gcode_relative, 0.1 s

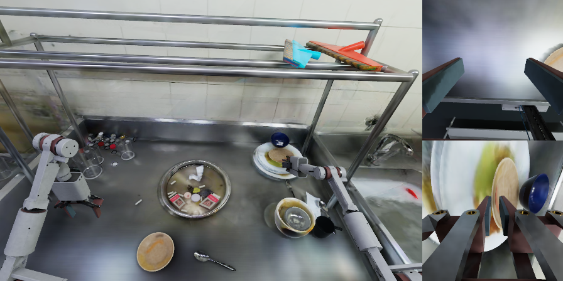R 889 -401 79, 82 1 -57, 57 0 82, 12. L 526 412 135, 1 0 -100, 4 -100 0, 78. Base. Camera 111 -3 760, 81 -1 -58, 0 -100 2

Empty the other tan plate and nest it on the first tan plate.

T1 G91 G1 X-1.1 Y0.0 Z-1.7 A0.0 B-0.5 C0.0 S0.0
